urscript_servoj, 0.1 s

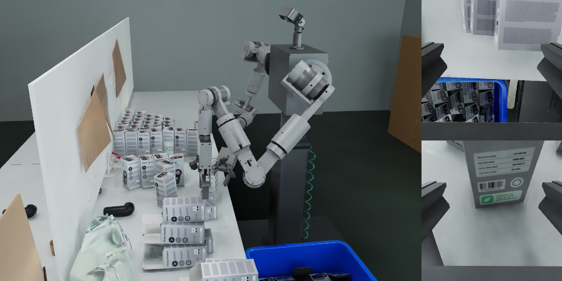R joints 103 -81 -130 -91 22 31 -2, 301 11 66, 43 72 -54, 86 -52 0, 73. L joints 49 68 -83 -111 -47 139 -50, 400 481 262, 2 1 -100, 2 -100 -1, 74. Camera 502 1778 935, -9 -94 -34, -100 10 0
servoj([1.8043, -1.4096, -2.2654, -1.5879, 0.3783, 0.5392, -0.0287]) # right
rq_move(4) # right
servoj([0.8605, 1.1884, -1.4469, -1.9447, -0.8267, 2.4273, -0.8784]) # left
rq_move(0) # left

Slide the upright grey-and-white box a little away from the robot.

servoj([1.8205, -1.4169, -2.2683, -1.5716, 0.3836, 0.5386, -0.0303]) # right
rq_move(0) # right
servoj([0.8617, 1.1929, -1.4429, -1.9481, -0.8255, 2.4289, -0.8825]) # left
